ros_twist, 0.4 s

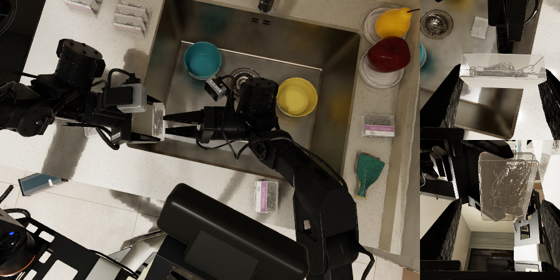R 316 158 307, -45 89 10, -13 5 -99, 74. L 309 188 311, 31 -71 -63, -88 -47 9, 67. Camera 241 33 903, 14 7 -99, 45 -89 0

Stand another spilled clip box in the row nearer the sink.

right_twist: {linear: {x: 0.041, y: -0.081, z: -0.006}, angular: {x: -0.32, y: -0.08, z: -0.21}}
right_gripper: {position: 0.080}
left_twist: {linear: {x: 0.046, y: 0.123, z: -0.009}, angular: {x: 0.03, y: -0.05, z: 0.52}}
left_gripper: {position: 0.055}
